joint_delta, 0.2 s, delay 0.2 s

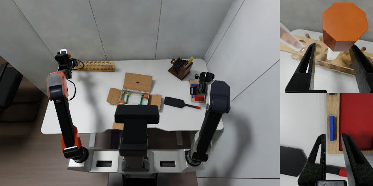R joints -15 115 -58 4 7 -6, 397 -387 71, 43 -2 -90, -5 -100 0, 19. L joints 14 141 -98 -19 1 0, 616 493 123, 85 26 -47, 27 -96 -4, 45. Camera -114 -35 986, 48 2 -88, 2 -100 -1

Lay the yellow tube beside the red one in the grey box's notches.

R500500500500500500501 L500505498505500501501
